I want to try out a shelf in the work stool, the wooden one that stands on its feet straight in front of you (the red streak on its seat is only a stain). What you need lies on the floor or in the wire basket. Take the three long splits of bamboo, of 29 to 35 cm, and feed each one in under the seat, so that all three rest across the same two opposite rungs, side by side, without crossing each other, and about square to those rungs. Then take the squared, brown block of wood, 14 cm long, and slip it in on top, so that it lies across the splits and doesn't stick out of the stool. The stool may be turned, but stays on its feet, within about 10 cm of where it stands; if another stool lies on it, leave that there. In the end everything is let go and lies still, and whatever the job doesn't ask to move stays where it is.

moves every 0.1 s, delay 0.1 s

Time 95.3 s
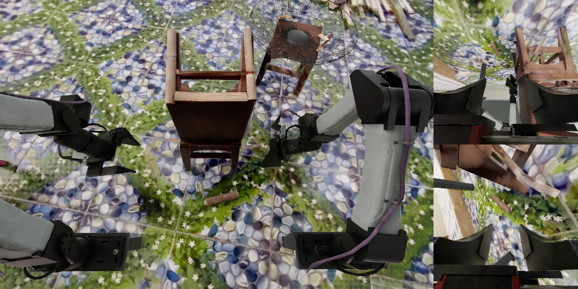C566 R547682312419559500549568555060 L437647303535594500498500600086

R487522469525477512500
R485522468525477511500
R485522468525477511500
R484521467525477511500
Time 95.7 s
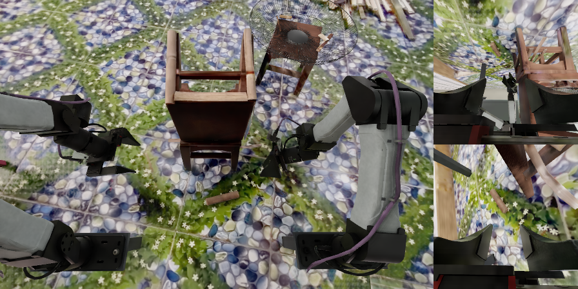C566 R545686306415552496529554579061 L437647303535594500498500600086

R484521468525477511500
R485520468524478510500
R485519468523479509500
R486518469521480509500
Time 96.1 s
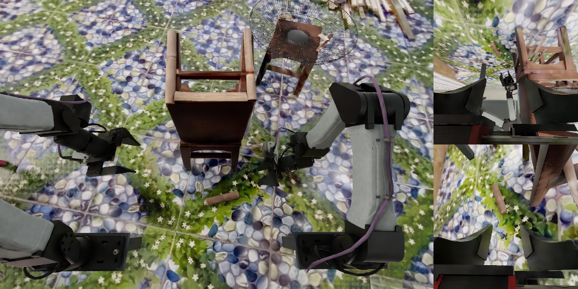C566 R542690300413548490507533594061 L437647303535594500498500600086

R486518469519481508500
R488518470517483507500
R489517471515484507500
R488519478513486506500
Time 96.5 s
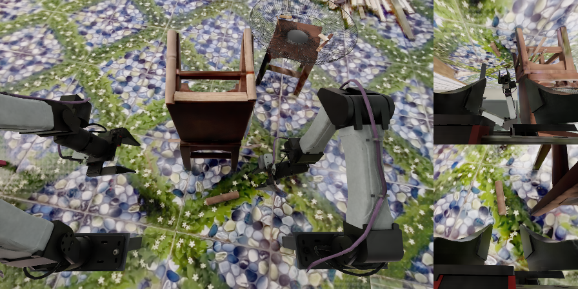C566 R538693296413547483487511599061 L437647303535594500498500600086

R487521484512488506500
R485526485506492505500
R484530487502496504500
R488530485498499502500
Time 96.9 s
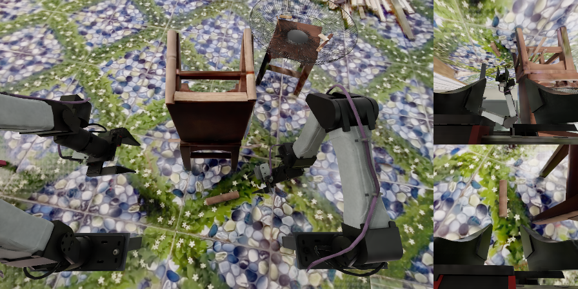C566 R535698293414546479475499597061 L437647303535594500498500600086

R493527482495501500500
R497519484494502500500
R499514487495502501500
R499511489495502501500
